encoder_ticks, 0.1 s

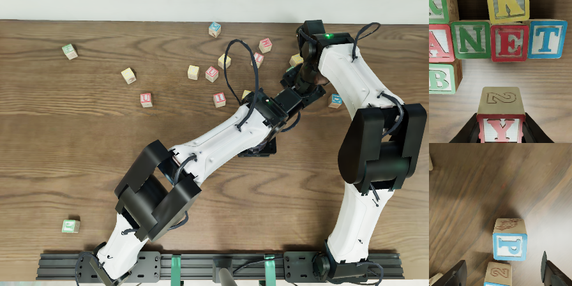R joints 5 127 104 -63 0 62, 445 -209 68, 6 0 -100, -83 -55 -5, 53. L joints -49 125 102 -64 0 -49, 287 -75 73, 3 -3 -100, 1 -100 3, 29. Camera 62 34 787, 32 -2 -95, 0 -100 2
2107,3498,3237,1327,2046,2757,53,1491,3470,3204,1320,2052,1491,29

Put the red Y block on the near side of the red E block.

2107,3498,3237,1327,2046,2757,54,1486,3474,3218,1321,2050,1490,19
